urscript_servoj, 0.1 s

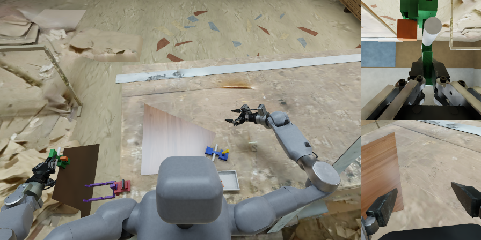R joints 33 20 -75 76 70 -10 -48, 622 -296 148, 49 69 -54, 82 -57 1, 87. L joints 30 50 55 -112 72 25 -28, 302 637 221, 90 10 -42, -10 99 1, 12. Camera -113 31 1141, 57 -2 -82, 0 -100 2
servoj([0.5826, 0.3412, -1.3146, 1.3299, 1.2216, -0.1716, -0.8342]) # right
rq_move(4) # right
servoj([0.5216, 0.8782, 0.9679, -1.9556, 1.2480, 0.4411, -0.4849]) # left
rq_move(220) # left

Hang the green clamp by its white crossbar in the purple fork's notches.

rq_move(5) # right
servoj([0.4447, 0.8476, 1.0808, -1.9817, 1.3386, 0.4782, -0.4432]) # left
rq_move(255) # left
